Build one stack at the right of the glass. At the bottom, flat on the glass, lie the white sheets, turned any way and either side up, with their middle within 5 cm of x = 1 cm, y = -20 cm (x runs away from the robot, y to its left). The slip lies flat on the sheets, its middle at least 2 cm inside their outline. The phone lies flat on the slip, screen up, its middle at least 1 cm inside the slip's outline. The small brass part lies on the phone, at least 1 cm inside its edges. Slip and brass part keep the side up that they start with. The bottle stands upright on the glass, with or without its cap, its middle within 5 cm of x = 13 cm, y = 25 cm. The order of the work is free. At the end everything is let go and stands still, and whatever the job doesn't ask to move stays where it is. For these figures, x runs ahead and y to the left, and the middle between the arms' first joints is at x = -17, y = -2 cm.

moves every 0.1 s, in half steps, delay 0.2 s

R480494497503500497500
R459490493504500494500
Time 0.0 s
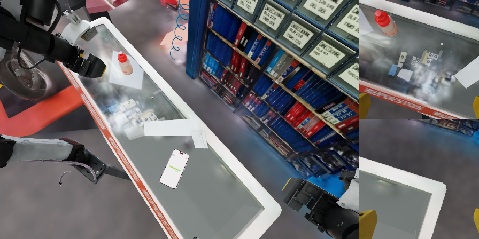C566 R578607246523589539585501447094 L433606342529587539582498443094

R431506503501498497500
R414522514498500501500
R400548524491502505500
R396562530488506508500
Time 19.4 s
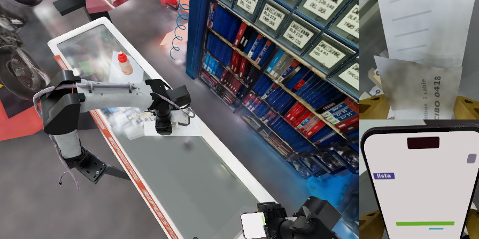C566 R570663226499600499511500401075 L487673317504600502500502400056

L474536492494496513538
L473536490494496513538
L474536492494496513520
L473536490494496513500
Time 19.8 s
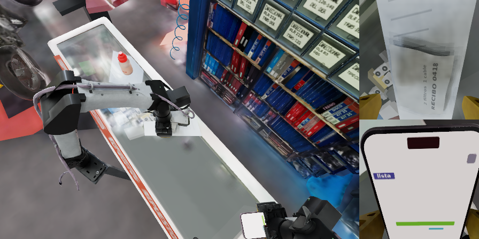C566 R570663226499600499511500401075 L487674317504600502500502400093

L478532493493498511500
L485524495496498508500
L493512498
L499504498
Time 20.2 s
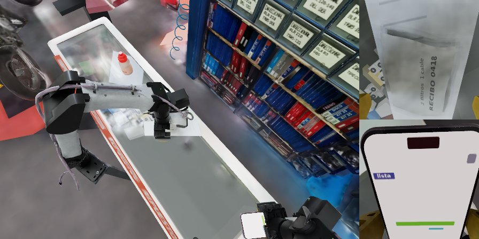C566 R570663226499600499511500401075 L484678316499600500502500400093

hold
hold
L502508499
L503516501
L498520501
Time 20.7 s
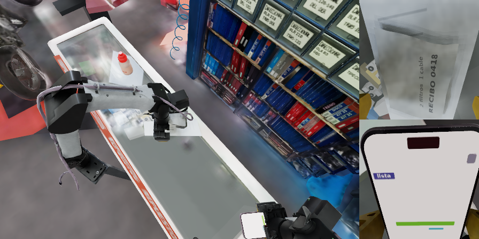C566 R570663226499600499511500401075 L484678316499600500502500400093

L496520499
L497512499
L497508499
L497508499
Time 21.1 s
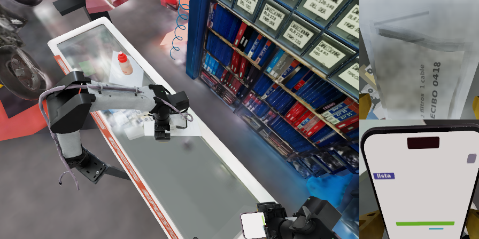C566 R570663226499600499511500401075 L484680316499600500502500400093

L497508499
L496508499
L497508499
L496508499
L496508499
L495508498499502503495
L495508498499502503495
L495508498499502503495
L495508498499502503495
L495508498499502503495
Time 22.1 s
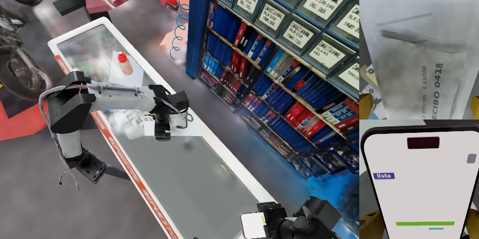C566 R570663226499600499511500401075 L484680317499600500502500400088

L495508498499502503495
L495508498499502503495
L495508498499502503495
L495508498499502503495
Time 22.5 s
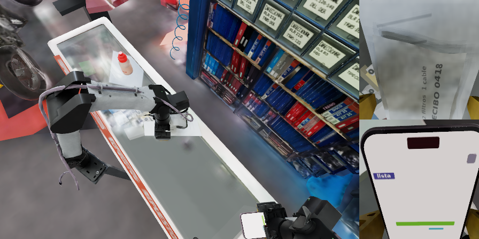C566 R570663226499600499511500401075 L484680317500600500502500400081

L495508498499502503495
L495508498499502503495
L495508498499502503495
L493508498499502503495
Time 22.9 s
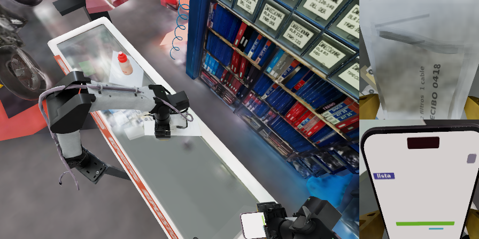C566 R570663226499600499511500401075 L484680317500600500502500400075

L493508498499502503495
L493508498499502504495
L493508498498502505495
L506472504501502496509
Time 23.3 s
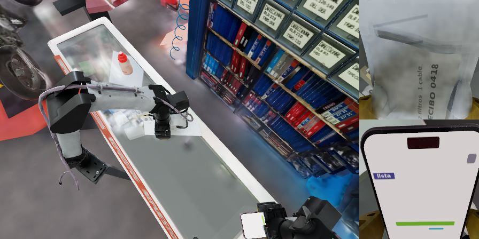C566 R570663226499600499511500401075 L484680317500600500502500400072

L520436508504502488500
L524422507506502487500
L527410503505502485500
L540426475504504488500
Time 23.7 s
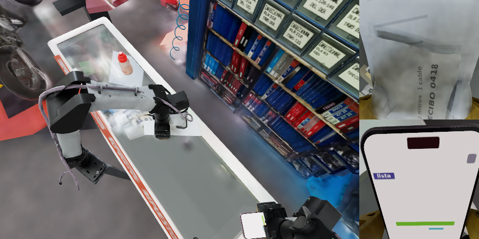C566 R570663226499600499511500401075 L484679316498600499502499400072

L551448446502504493500
L564460412502506493500
L576468391502506493500
L576476384502502493500
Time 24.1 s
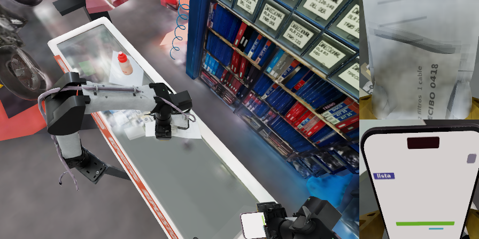C566 R570663226499600499511500401075 L488674310498600500499500400072

L573478383500500494500
L573476383500498494500
L575474382500498494500
L574476380500498494500
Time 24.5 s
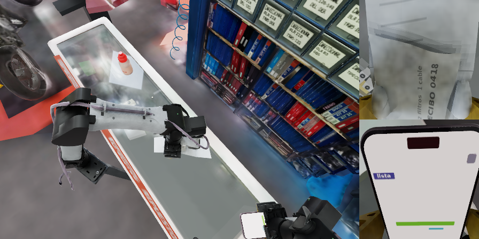C566 R570663226499600499511500401075 L498674291498600500493500400072

L572476379499498492500
L570476380499498492500
L568476381499498492500
L564478388499498492500
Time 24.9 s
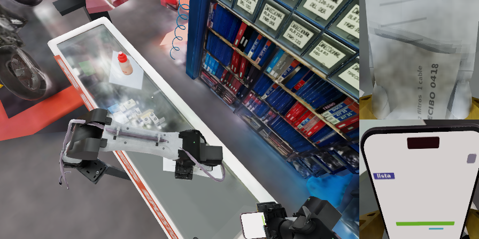C566 R570663226499600499511500401075 L508674271498600501491500400072

L557482397497498492500
L549492423497498491500
L544502444496496489500
L518514468499496496500
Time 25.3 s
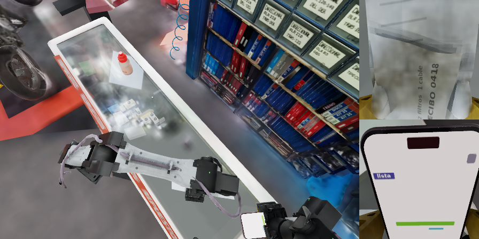C566 R570663226499600499511500401075 L517675255499600501489500401072

L498522482501498502500
L498510484
L498498484
L498494484
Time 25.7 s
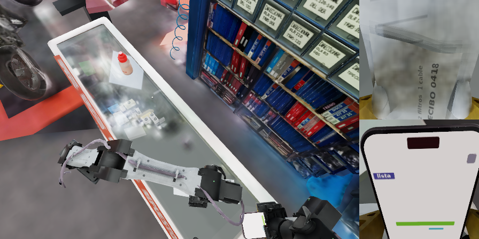C566 R570663226499600499511500401075 L518680254497600501491501400072

L500492483
L500492483499502498517
L500492483499502498517
L502492487499500498510
